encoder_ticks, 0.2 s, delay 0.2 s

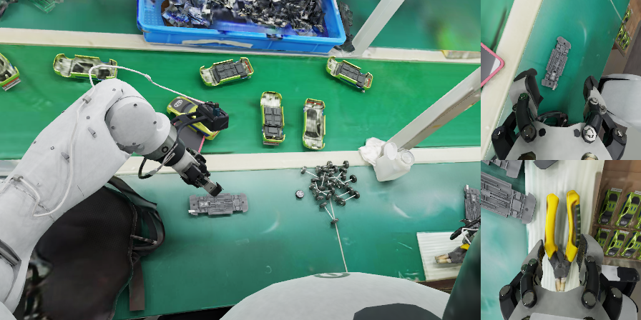R joints -36 10 -5 -106 89 40 -31, 187 -604 25, 3 -42 -91, -100 -9 1, 55. L joints 38 -60 -32 -79 5 -27 -71, 380 41 97, -21 -64 -74, -78 -35 52, 70. Camera 96 186 851, 38 -26 -89, -13 -96 23
1638,2158,1994,841,3064,2508,1696,55,2477,1368,1688,1147,2103,1745,1243,70

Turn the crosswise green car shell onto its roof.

1636,2152,1990,847,3064,2509,1694,74,2493,1409,1655,1233,1827,1825,1208,77
